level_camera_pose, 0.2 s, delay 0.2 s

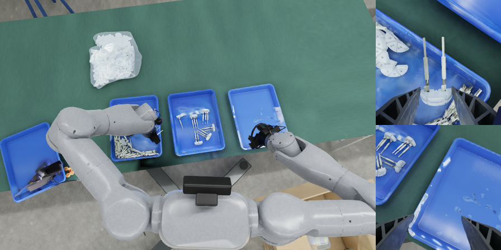R 301 1110 349, -19 84 51, 84 -13 53, 55. L -174 1196 354, 1 100 1, 64 0 -77, 38. Camera 1268, 0 94 33, 100 0 0
R575778337481584551584487553055 L457799338501600501564500423038

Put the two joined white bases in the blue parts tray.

R560784339484591539577486562054 L445806336500600500568500427034
